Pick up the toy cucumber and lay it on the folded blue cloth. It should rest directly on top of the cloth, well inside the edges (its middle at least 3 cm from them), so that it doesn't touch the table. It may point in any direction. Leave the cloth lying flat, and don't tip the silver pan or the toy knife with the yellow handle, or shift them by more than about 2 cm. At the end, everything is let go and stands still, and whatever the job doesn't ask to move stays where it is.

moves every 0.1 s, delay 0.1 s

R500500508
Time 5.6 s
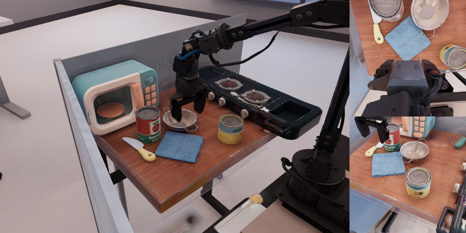C533 R508592388495600506417499444056

R501503514501500499500
R501504534503501501500
R502507549503502501500
R502508560504504502500
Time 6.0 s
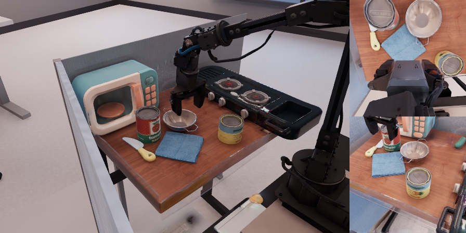C533 R508592397493599509417499445056

R503510564504504502500
R502511565504504502500
R502513566504504502500
R501515564504503502500
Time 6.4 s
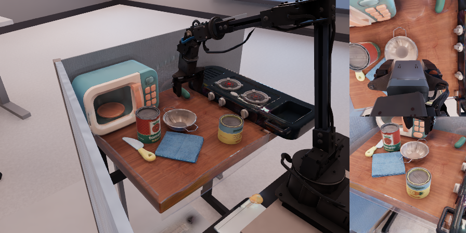C533 R509594423490598516414499449056

R501517563503503502500
R502520557502503501500
R502521552502503501500
R501523538
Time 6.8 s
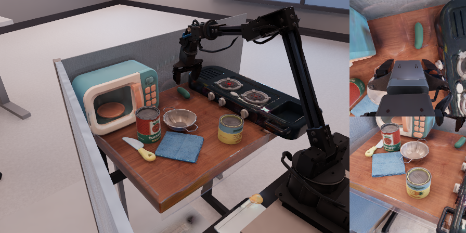C533 R509599450486596523411498454056

R500525526500500500500
R500521512
R500517503
R498509500
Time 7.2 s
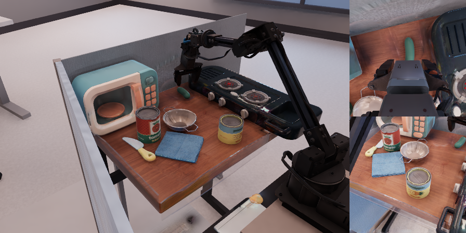C533 R510606459486596524410498456056

R498504499
R498503499
R498503498
R499503498
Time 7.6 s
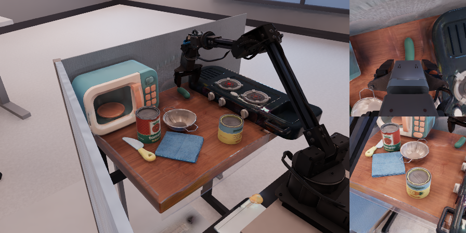C533 R510607460486596524410498456056

R498503497
R499503498
R499503498
R499502499
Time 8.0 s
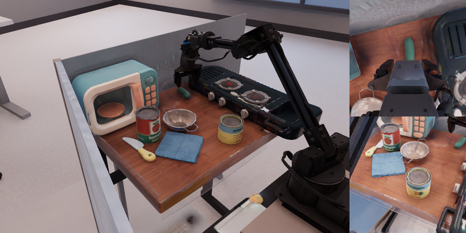C533 R510608460486596524411498455056

hold
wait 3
R498507503
R495515507
R494522509
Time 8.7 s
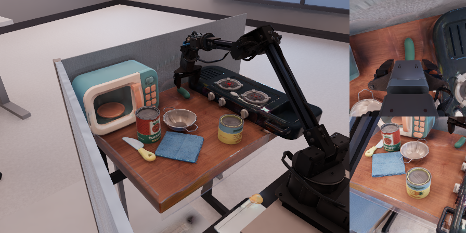C533 R509610460486596523411498455056

R495524509500501500500
R497520507
R498515505
R499509503
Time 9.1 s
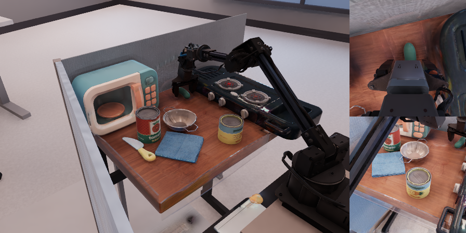C533 R508619463487597522411498455056

R498504502
R499501502501501500460
R499500502501501500460
R499500501501500500460
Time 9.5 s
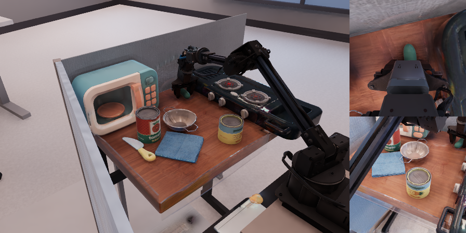C533 R507620464487597522411498455032

R500501501500500500478
R499500501500501501479
R500500501501501500480
R500500501501500500480
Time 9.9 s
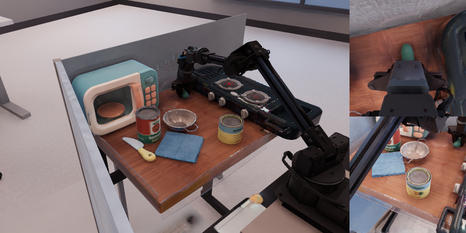C533 R507620464487596523411498455021

R499495498
R499489497
R498482495
R498474493
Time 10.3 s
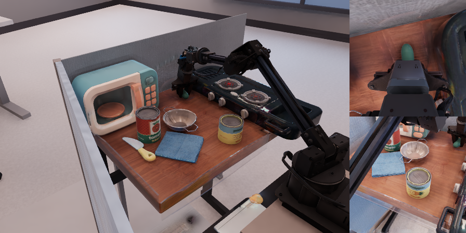C533 R508620464487596523411498455021

R497473494
R497479494
R498491495
R499497496
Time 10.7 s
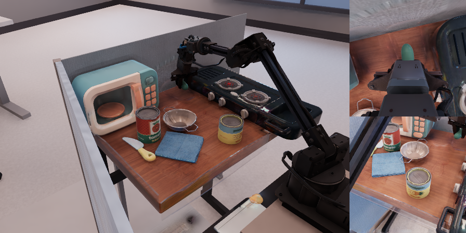C533 R507611463485596525411498455021

R500499497
R499499497
R499499497
R499499497
R499498498
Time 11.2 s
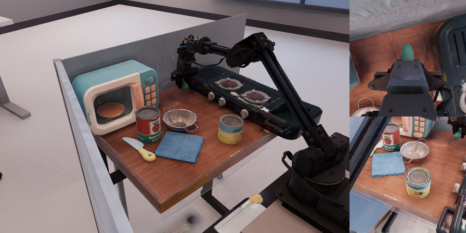C533 R507611462486596524411498455021

hold
hold
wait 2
R500496493
R500492486
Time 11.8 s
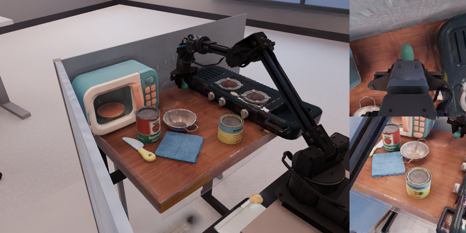C533 R507611461486596523411498455021

R497484469
R494478456
R493479443
R493483438
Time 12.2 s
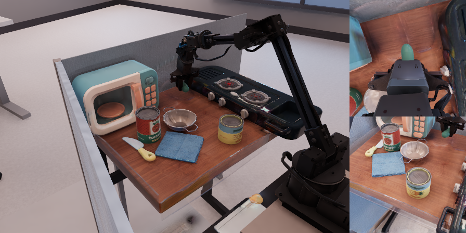C533 R506605447488597522410498457021

R494490435
R494495436
R494501436
R494506437
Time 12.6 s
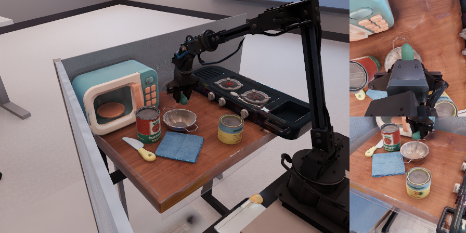C533 R505602420488597522410499457021

R495513444
R495518451
R496523464
R496526474
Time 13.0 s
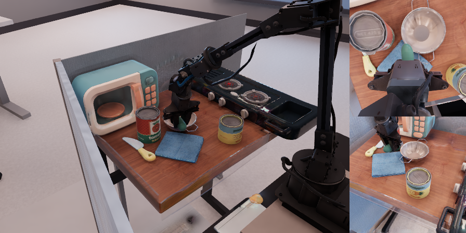C533 R503608398488597523410499457021

R497525487
R499525493
R500519497
R499512499
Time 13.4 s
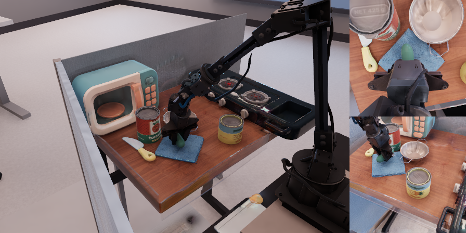C533 R502616393487596524410498456021

R498506500
R498504500
R498501501
R498502500
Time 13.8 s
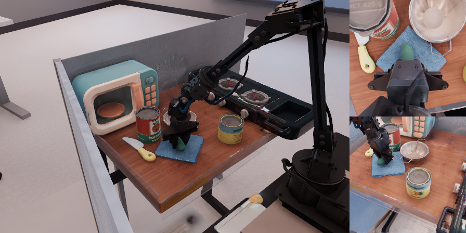C533 R502618393487596523410499456021

R498502500
R498501500
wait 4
R500500500500500500516
R500500500500500500516
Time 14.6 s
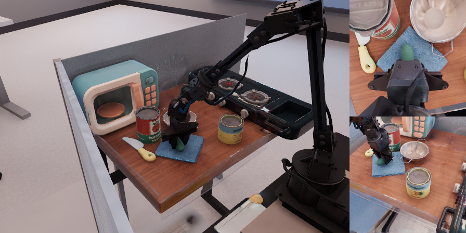C533 R502618393486596523410498456022

R500500500500500500512
hold
hold
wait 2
R500493500500500500512
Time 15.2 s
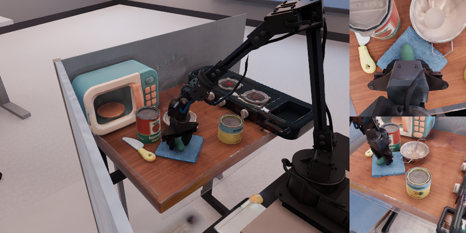C533 R502618393486596523410498456035

R500485500500500500512
R500470500500500500515
R500457500500500500510
R497458501500500502505
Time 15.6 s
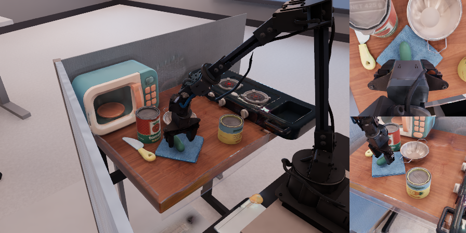C533 R503613393489597523410500457053

R496463501
R499480500
R499491500
R501498499
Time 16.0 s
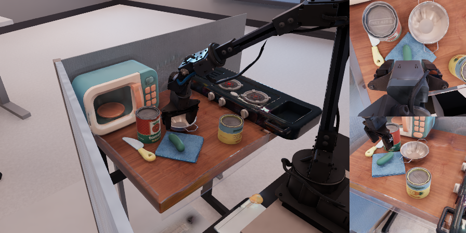C533 R502602393487596524410498457056

R500498499
R500498499
R500498500
hold
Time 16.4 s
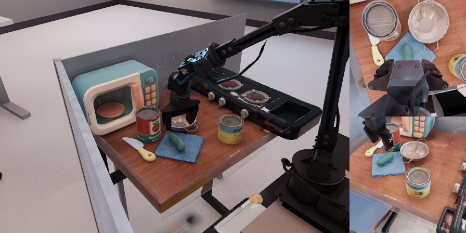C533 R503602393487596523410498457056

hold
hold
hold
hold
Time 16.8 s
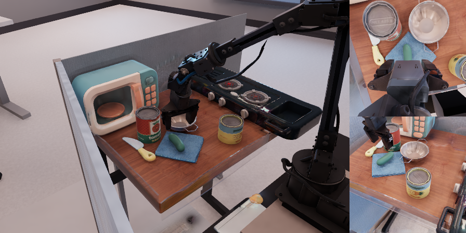C533 R502602393487596523410498457056

hold
hold
hold
hold
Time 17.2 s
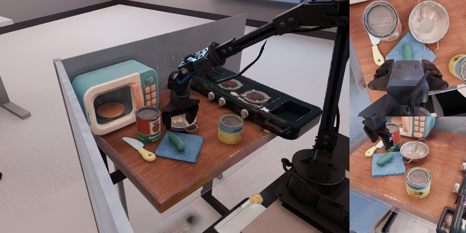C533 R502602393487596523410498457056

hold
hold
hold
hold
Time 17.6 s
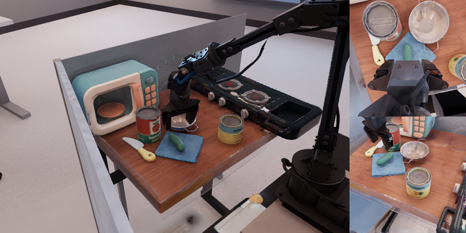C533 R502602393487596523410498457056

done
